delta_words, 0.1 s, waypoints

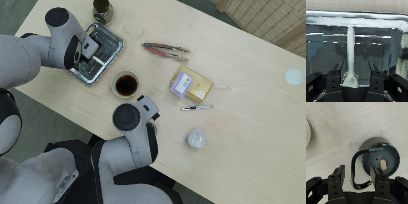R -64 887 28, 0 100 0, 64 0 -77, 42. L -282 953 323, -1 100 -1, -59 -1 -81, 38. Camera 1001, 0 99 12, 100 0 0

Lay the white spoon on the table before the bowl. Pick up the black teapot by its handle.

R left 3 down 20 away 6 cw 1 close 1 L right 3 down 21 away 10 ccw 1 open 1
